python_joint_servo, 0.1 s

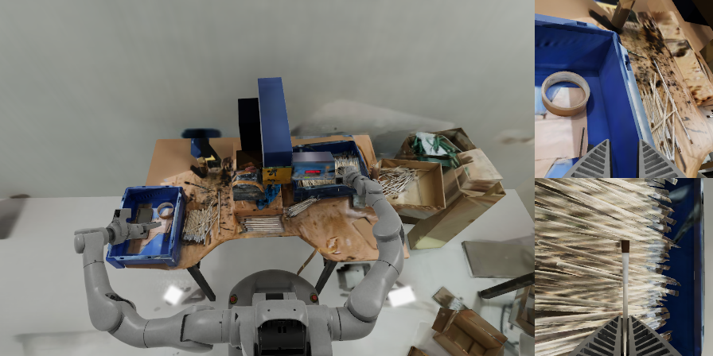R joints 13 -43 -120 -47 20 7 11, 826 -374 112, 76 11 -64, 64 6 76, 4. L joints 75 76 -17 -70 -41 56 -67, 488 544 179, 53 -43 -73, -22 -90 38, 25. Camera -131 34 1445, 56 -1 -83, -2 -100 0
right.servo_j([0.223, -0.748, -2.102, -0.814, 0.347, 0.131, 0.197])
right.gripper.move(0.004)
left.servo_j([1.308, 1.334, -0.304, -1.221, -0.720, 0.978, -1.161])
left.gripper.move(0.025)

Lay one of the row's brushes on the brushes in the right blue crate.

right.servo_j([0.225, -0.749, -2.100, -0.822, 0.349, 0.128, 0.194])
right.gripper.move(0.000)
left.gripper.move(0.026)
